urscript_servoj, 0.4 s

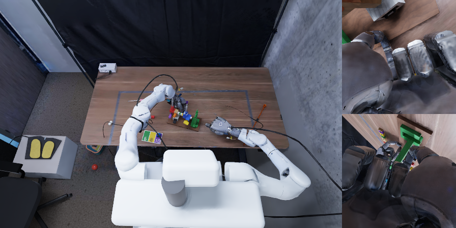R joints -84 -69 -1 -108 -62 29 -29, 397 -188 100, 37 33 -87, -65 -58 -50, 0, tips -41 -165 229, -43 -168 233, -25 -147 137, -3 -149 133, 15 -155 126. L joints -16 8 107 -36 -24 -7 -44, 544 -24 24, -67 0 -74, 73 -16 -66, 0, tips -60 166 218, -65 171 223, -35 153 129, -16 156 127, 5 164 120. Camera -160 41 1321, 48 2 -88, -1 -100 -2
servoj([-1.4719, -1.2121, -0.0118, -1.8783, -1.0767, 0.5113, -0.5007]) # right
rq_move(255) # right
set_thumb([-0.041, -0.165, 0.229]) # right
set_index([-0.043, -0.168, 0.233]) # right
set_middle([-0.025, -0.147, 0.137]) # right
set_ring([-0.003, -0.149, 0.133]) # right
set_little([0.015, -0.155, 0.126]) # right
servoj([-0.2842, 0.1435, 1.8660, -0.6286, -0.4217, -0.1291, -0.7732]) # left
rq_move(255) # left
set_thumb([-0.060, 0.166, 0.218]) # left
set_index([-0.065, 0.171, 0.223]) # left
set_middle([-0.035, 0.153, 0.129]) # left
set_ring([-0.016, 0.156, 0.127]) # left
set_little([0.005, 0.164, 0.120]) # left

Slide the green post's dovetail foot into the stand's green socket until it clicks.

servoj([-1.4600, -1.2044, 0.0059, -2.0294, -1.3155, 0.4916, -0.4194]) # right
servoj([-0.2796, 0.1373, 1.8670, -0.6158, -0.4204, -0.1378, -0.7824]) # left
